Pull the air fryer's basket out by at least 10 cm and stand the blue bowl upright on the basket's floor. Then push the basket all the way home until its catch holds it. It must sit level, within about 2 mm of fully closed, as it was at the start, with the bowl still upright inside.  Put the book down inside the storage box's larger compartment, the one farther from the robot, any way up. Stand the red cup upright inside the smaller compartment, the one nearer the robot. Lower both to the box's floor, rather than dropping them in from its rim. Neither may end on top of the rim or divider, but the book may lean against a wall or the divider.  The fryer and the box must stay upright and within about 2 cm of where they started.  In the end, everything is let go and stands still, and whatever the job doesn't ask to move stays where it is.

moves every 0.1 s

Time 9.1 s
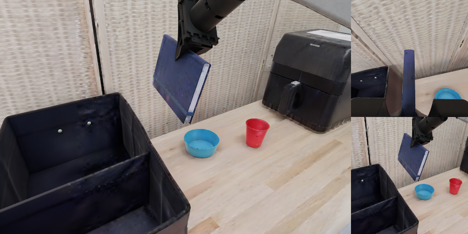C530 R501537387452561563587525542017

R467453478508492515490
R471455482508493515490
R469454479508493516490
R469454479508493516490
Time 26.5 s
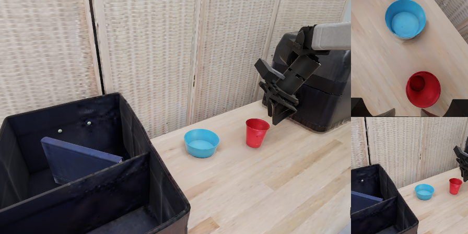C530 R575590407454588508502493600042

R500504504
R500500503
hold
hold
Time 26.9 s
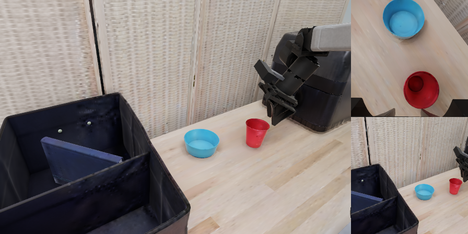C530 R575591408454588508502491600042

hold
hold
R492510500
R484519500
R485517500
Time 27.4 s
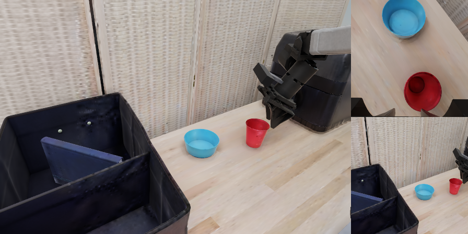C530 R574594408454588508502492600042

R484518502
R485517505
R487519505
R488519504
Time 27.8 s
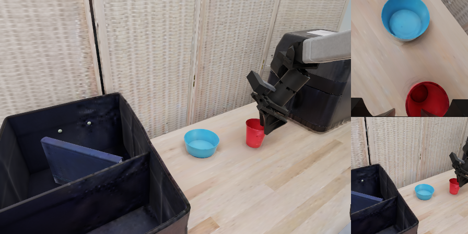C530 R570600408453588508502492600042

R489515504
R492512504
R494510504
R495510503
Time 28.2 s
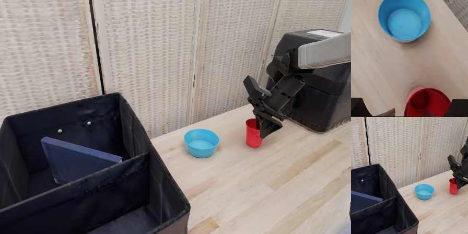C530 R568603409453588508502491600042

R495511502
R495511501
R495510500
R496506500
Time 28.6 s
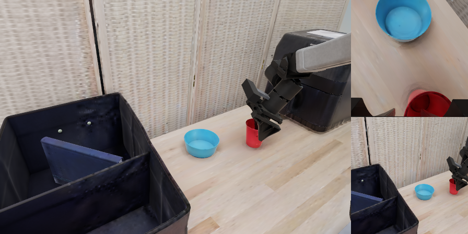C530 R568606409452588509502491600042

R497504500
R498502500
R498502500
R498503499
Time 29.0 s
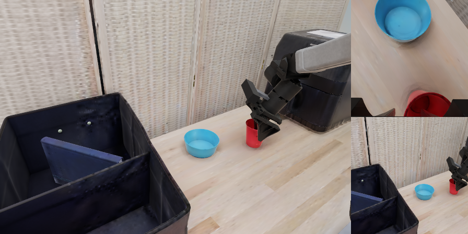C530 R567606409453588509502491600042

R498503499
hold
hold
hold
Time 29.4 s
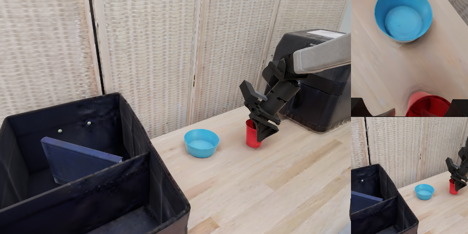C530 R567607409454588509502491600042

hold
hold
hold
R500500500500500500460
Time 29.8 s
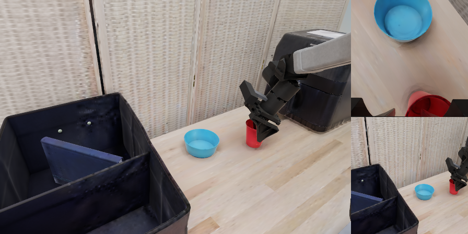C530 R567607409454588509502491600035

R500500500500500500460
R500500500500500500472
R500500500500500500492
R500500499499500500493
R500500499499500500493
R499488498
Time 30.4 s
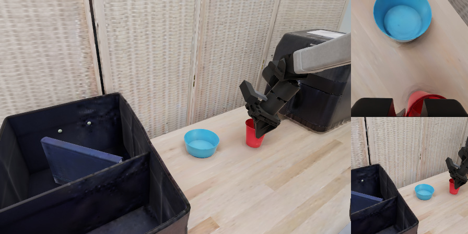C530 R567607409454588509502491600008

R498476497
R485460486499498501493
R472447476500496502494
R459440466501494503494
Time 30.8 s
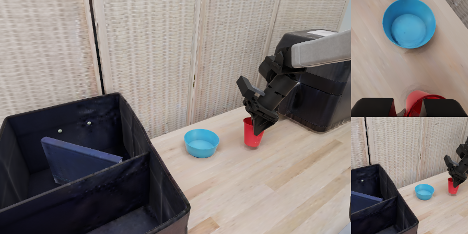C530 R562601405454589504500495600007

R453433461503493504494
R453433460504494505494
R455438458503495506494
R456443456502495506494
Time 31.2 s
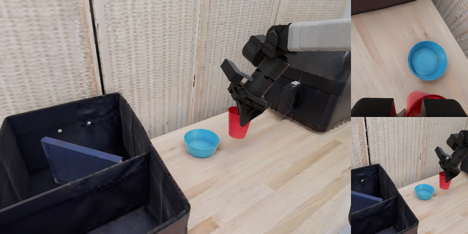C530 R546585393451587501490492599007

R457446454501495506494
R463450459501495506494
R469454464502496506494
R475458468502498505494
